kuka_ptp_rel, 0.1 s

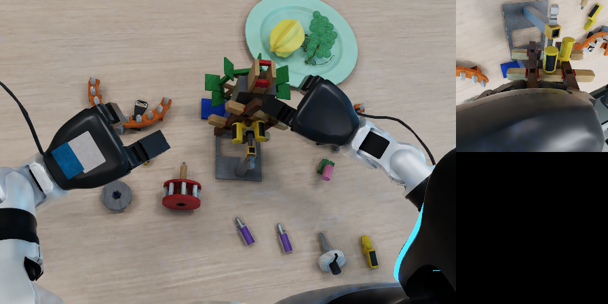R joints -52 -36 38 14 -77 -17 -28, 349 -11 131, 41 32 -85, 5 92 38, 12, tips -32 76 131, -33 94 124, -59 42 53. L joints -26 68 -12 25 78 -52 87, 256 207 184, 35 -59 -73, -1 -78 62, 26, tips 25 66 118, 25 100 120, 54 44 49. Camera 6 210 728, 41 -20 -89, -6 -98 19

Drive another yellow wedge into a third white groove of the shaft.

R: PTP_REL {A1 -1.35, A2 0.04, A3 0.53, A4 -1.57, A5 -0.03, A6 -0.51, A7 4.59}
R: GRIP(0.0)
L: GRIP(31.9)
